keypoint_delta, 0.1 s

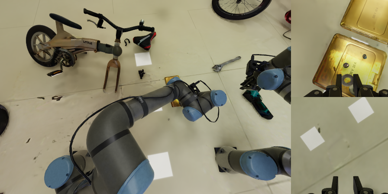R 615 637 327, 0 100 -1, 40 1 92, 26. L 262 762 283, -23 91 34, 83 1 56, 20. Camera 817, 1 93 37, 100 -1 0

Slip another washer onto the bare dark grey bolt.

R500500500498500496502500504 L498502503492501495509501506
